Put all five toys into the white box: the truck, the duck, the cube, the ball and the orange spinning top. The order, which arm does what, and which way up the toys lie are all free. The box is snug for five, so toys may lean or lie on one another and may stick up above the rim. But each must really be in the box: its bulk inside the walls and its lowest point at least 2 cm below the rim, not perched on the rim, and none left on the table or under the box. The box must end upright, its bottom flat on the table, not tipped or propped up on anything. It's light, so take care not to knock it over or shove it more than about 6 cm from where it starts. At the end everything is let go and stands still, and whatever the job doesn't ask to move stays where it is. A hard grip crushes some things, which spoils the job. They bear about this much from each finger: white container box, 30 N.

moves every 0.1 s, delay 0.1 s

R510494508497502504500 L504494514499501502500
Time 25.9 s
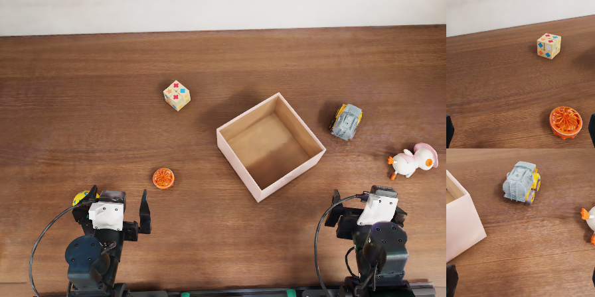C568 R571697301512546588599502486100 L444689303503529596599512493099

R520487515495505507500 L508489528497501503500
R528488523487509514500 L512497546487502508500
R527484529484509519500 L513496558483502512500
R528489530480513522494 L515493572478505517494
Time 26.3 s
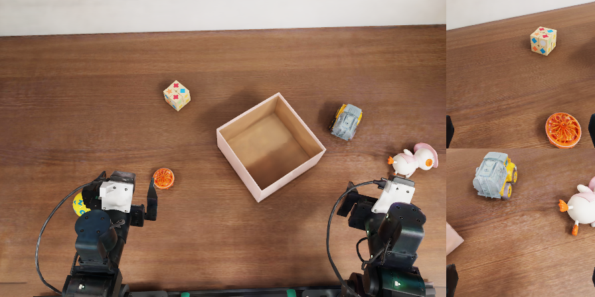C568 R581698304518560578596507472100 L448691313506540591598515488099

R528490529480517522494 L517495579473508520494
R529489528480522520493 L520493585471512521491
R533488529481527518500 L522487589473516520494
R538487530482531513494 L523486589476518516492
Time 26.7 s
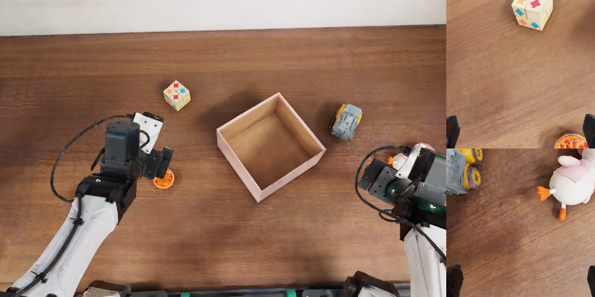C568 R589700311512586550586517451091 L454697336502577564592525469090

R542488530481534510500 L523488587479519514495
R545490530481535505494 L523490578484517509494
R548491530482534502500 L522492571489515506500
R544485528489527498500 L519478558497511503500
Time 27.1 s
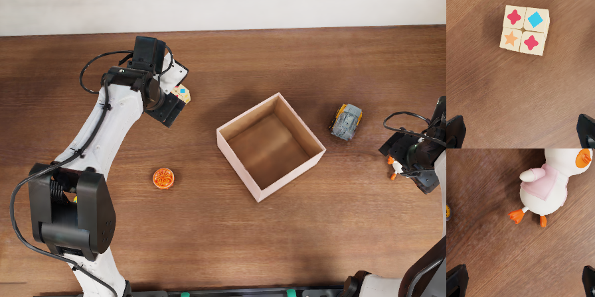C568 R600699319509598520565509425084 L460698361497593535580523445081

R540479527497520496500 L517464551505508500500
R527491515499513496500 L514486532503505499500
R518509504497510498500 L511515518499504499500
R511514497495507499500 L508528505495503500500
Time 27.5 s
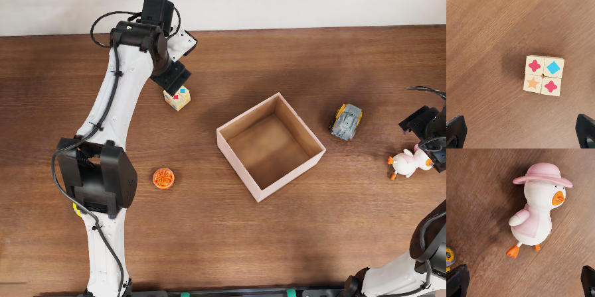C568 R609696326512599510551503414083 L463692374497594535576525440080

R508510497496505499500 L507522502496502500500
R507503498499504498500 L507506502
R507501498499503498500 L507500502
R506501498499503498500 L506500502
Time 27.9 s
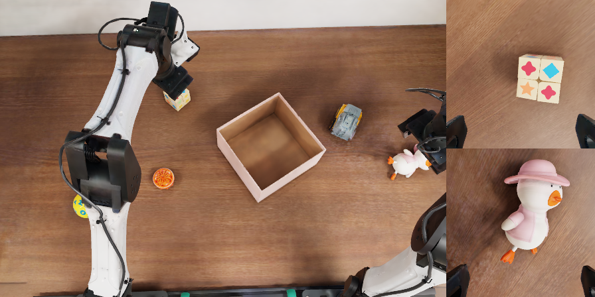C568 R610699325512599507549500413083 L464698374496595530575522438080

R506501498499503498500 L506500502
R506501499 L505500502
R504501499 L504500502
R503501500 L502500502
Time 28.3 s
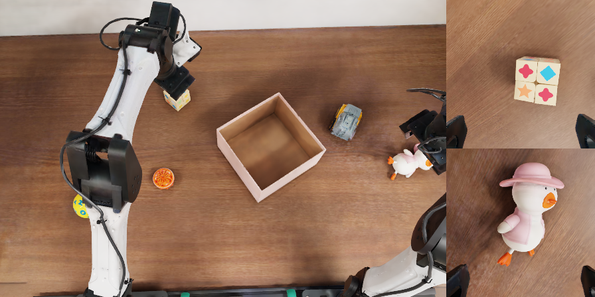C568 R611699325513599505547498412083 L465698375497595530575522438080

hold
hold
hold
hold
R500499502
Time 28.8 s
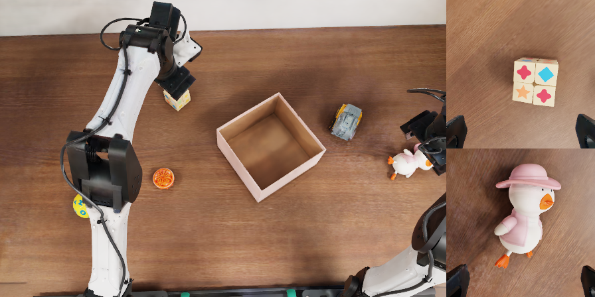C568 R611700325514599505546498411083 L465699374497595530575522438080

R500499502 L500498502
L500498501
R500498502
R500498502
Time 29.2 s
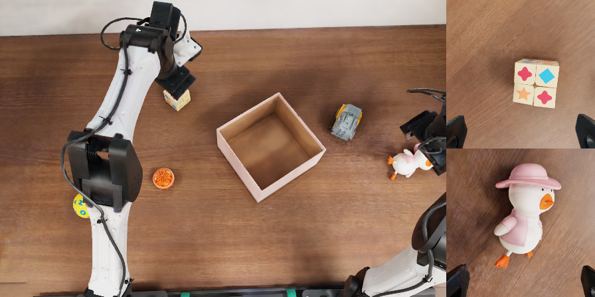C568 R611700325514599505546498411083 L465699375497595531575522438080

R500498502
R500498501
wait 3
L502509500498501500500
L505519501496502501500
L506533503494503501500
L506544503491504502500
L503543503493503501500
L501538502495502501500
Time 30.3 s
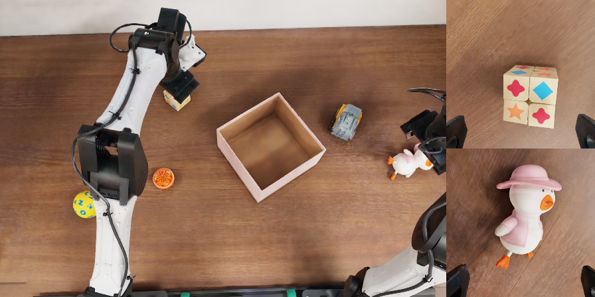C568 R611700325514599505546498411083 L467709376497597525573519434080

L500527502
L499526498
L498523494496500500500
L498521491495500501500
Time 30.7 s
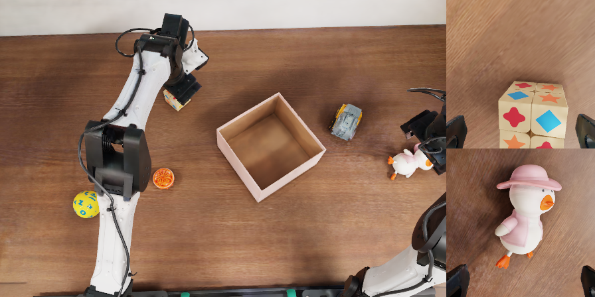C568 R611700325514599505546498411083 L468714379497596526572520434080

L498517491495500501500
L498515492496500501500
L498515492496500501500
L498515491495500501500
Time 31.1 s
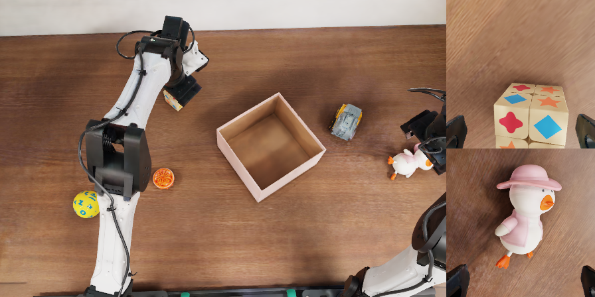C568 R611700325514599505546498411083 L468716379497597526572520434080

L498510494496500501500
L498507496
L499504497
hold
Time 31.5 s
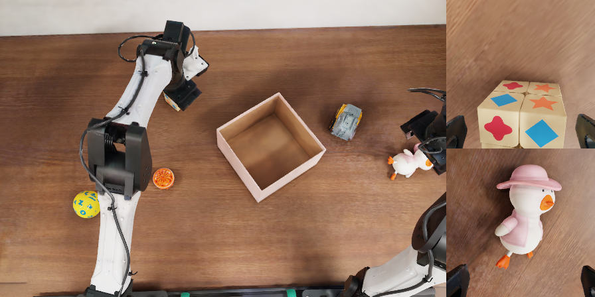C568 R611700325514599505546498411083 L467719377497597523572518433080

hold
hold
hold
hold
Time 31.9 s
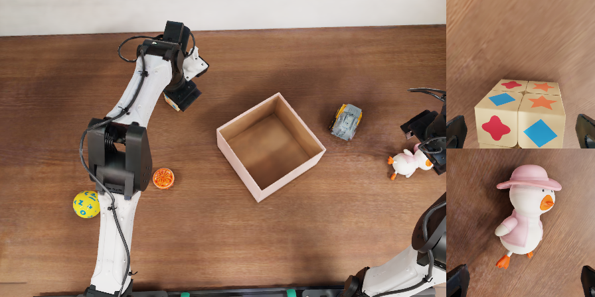C568 R611700325514599505546498411083 L467720377497598522572518433080

L500498501501500500460
L500498501501500500460
L499498500501500500480
L500498500501500500487
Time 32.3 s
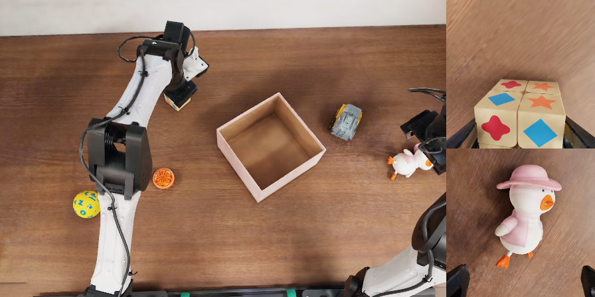C568 R611700325514599505546498411083 L467720377496598522572518433053

L505471498504500499487
L511444496507500498487
L520427488507501498490
L528412486509503497490
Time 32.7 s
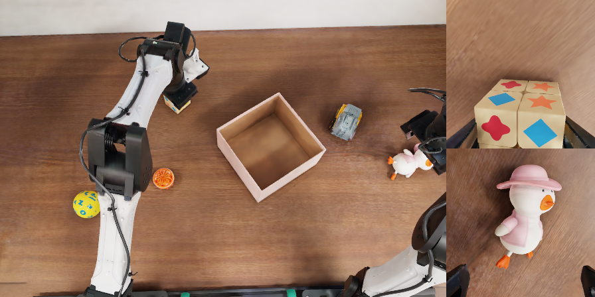C568 R611700325514599505546498411083 L468718373496598518571516431053

L536400484513505496490
L539397481514506495490
L543401473514507494490
L546408469515508492490
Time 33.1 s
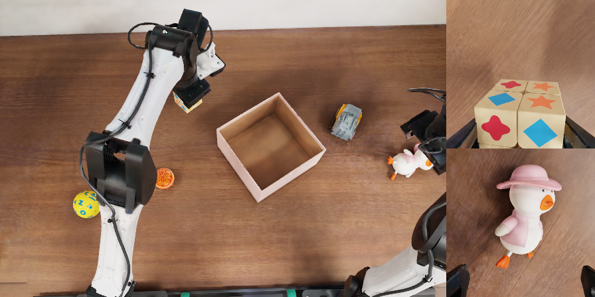C568 R611700325514599505546498411083 L478697363498598519565516425053

L551431462510507493490
L553452455503507495490
L549480455497504498490
L544495460496502499490
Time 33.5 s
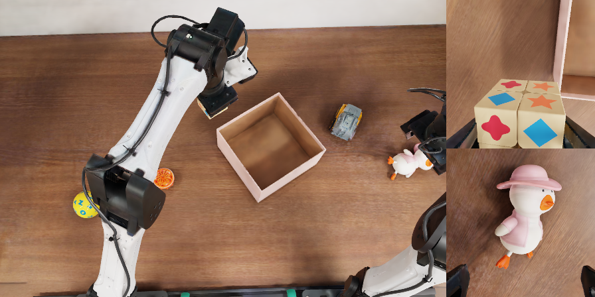C568 R611700325514599505546498411083 L495681349502598521555516418053

L533491473501499496490
L523487481504497495490
L514496489502496497490
L510504493500496499490
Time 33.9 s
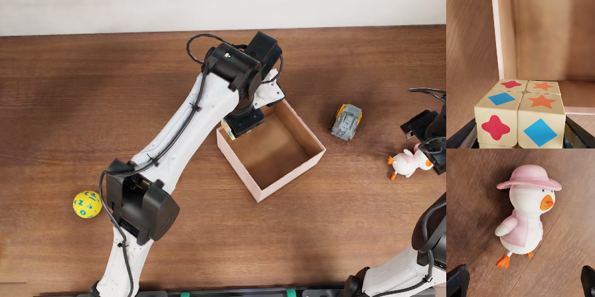C568 R611700325514599505546498411083 L506685339502599516551513415053

L506501497501496498490
L504498500502497498490
L502495500502497498490
L502492501502497498490
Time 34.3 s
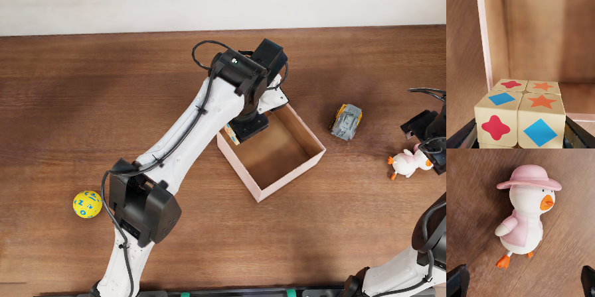C568 R611700325514599505546498411083 L508688338501599515552512415053

L502492501502498498490
L502492501503498498490
L502492501502498498490
L501492500
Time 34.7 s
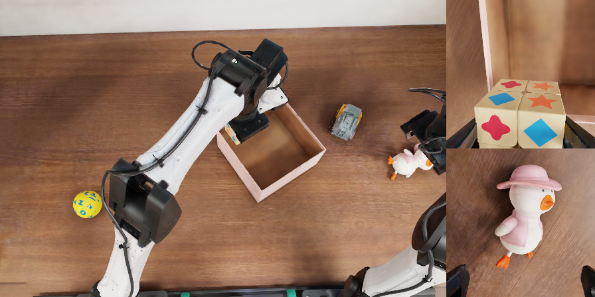C568 R611700325514599505546498411083 L508688338502599515553512416053

L501492500
L501492500
L501493500
L501492501
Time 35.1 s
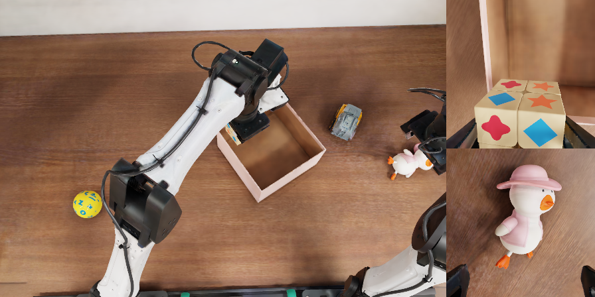C568 R611700325514599505546498411083 L508688338501599515554512417053

L500493501
L501493501
L501494501
L501496501
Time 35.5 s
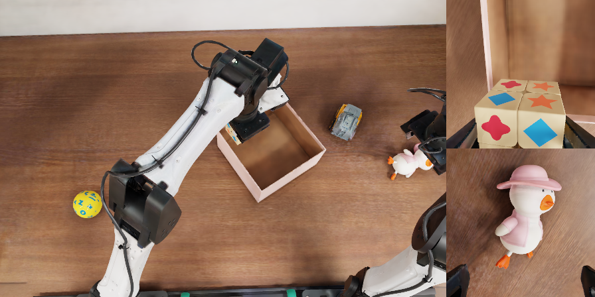C568 R611700325514599505546498411083 L508687338502599516554512417053

L500498501
hold
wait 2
R500511501501501501500 L502511498
R500521500 L504521495499500501490
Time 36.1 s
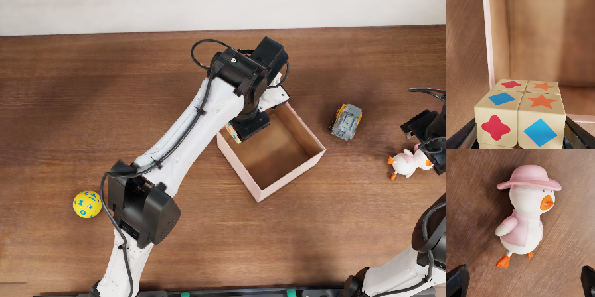C568 R611700325514599506546499411083 L509686338503599517554513417053

R499536497499503501500 L502539492496500503490
R496548490496505503500 L500554491493499505490
R496551489495505503500 L496561493492498506490
R495553488494504504500 L495564493491497506490
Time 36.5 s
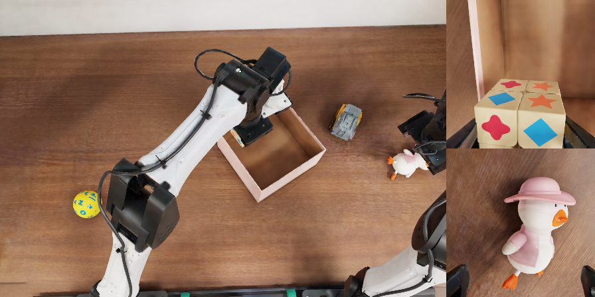C568 R613706328517598511545503411083 L511693338504598518554513417053

R495550487493503504500 L494563493491498507490
R495546486492502504500 L493565492490498507490
R495535487493502504500 L493561492491498507490
R495528487493502504500 L492556491491498507490
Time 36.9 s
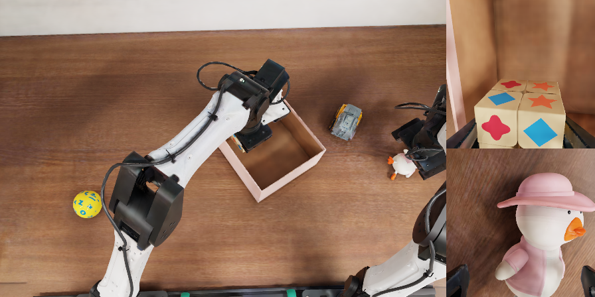C568 R613714328517598511544503410083 L512704339503599516555512418053

R495523487494502503500 L492545491492499506490
R496523488494502503500 L492537491493499506490
R496522488494502503500 L492533491493499506490
R496521488494502503500 L492533491493499506490
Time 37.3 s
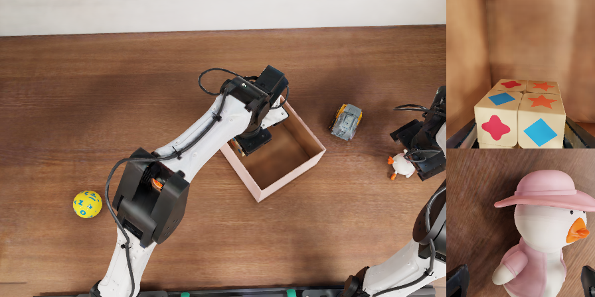C568 R612716328516598511543503410083 L512708339502599515556511418053

R496518489495501503500 L493532491493499506490
R498511494497501502500 L493533491493499506490
R500504498 L493528492494500505490
L496517495496500503490
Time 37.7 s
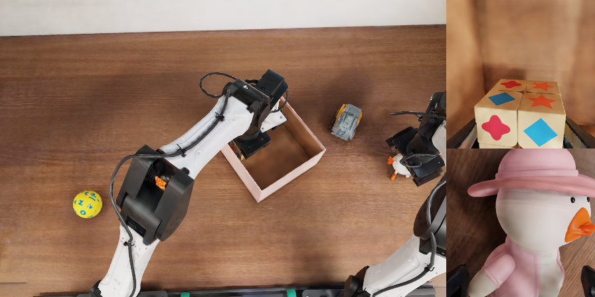C568 R611721325514599506542499409083 L510714337499599511556510418053

L499504499
hold
L501498501
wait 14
R500500500500500500460 L500498501501500499514
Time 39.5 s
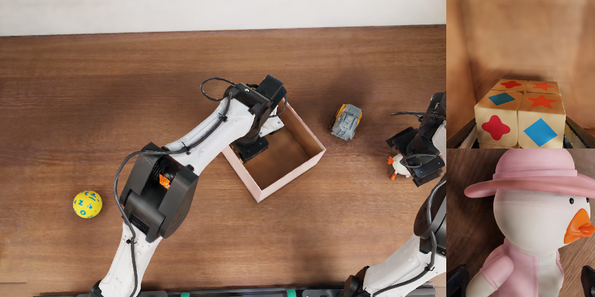C568 R611721325514599506542499409083 L510717336497600508556509417053

R500500500500500500460 L500498501501500499510
R500499500500500500477 L500498501501500500506
R500499500500500500491
R493480504502500499492 L502472502503500498500
